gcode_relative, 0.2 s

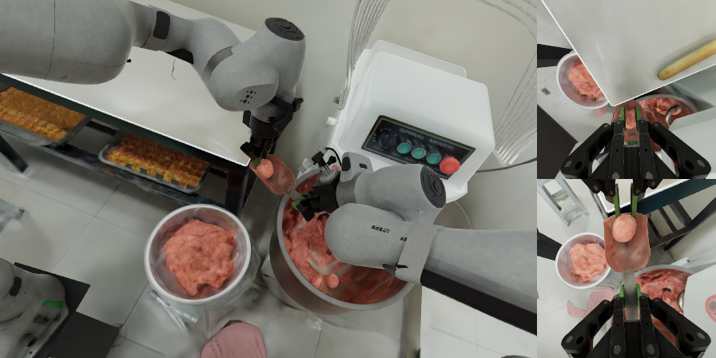R 378 -85 786, 24 47 -85, 89 -45 0, 24. L 445 49 827, 0 -1 -100, 88 -47 0, 22. Camera -14 7 1423, 56 0 -83, 24 -96 16

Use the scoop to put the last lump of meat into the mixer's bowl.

T1 G91 G1 X0.2 Y-0.3 Z-0.1 A0.0 B0.0 C0.0 S0.0
T2 G91 G1 X0.0 Y0.0 Z0.0 A0.0 B0.0 C0.0 S21.6
